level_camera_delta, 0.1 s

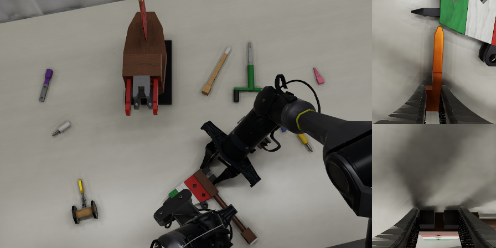R 59 887 201, -49 78 -39, 62 0 -78, 37. L 27 885 66, -3 100 7, 78 -2 63, 13. Camera 904, 0 94 33, 100 0 0

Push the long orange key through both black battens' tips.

R500500500500500500495 L495503501499500501487
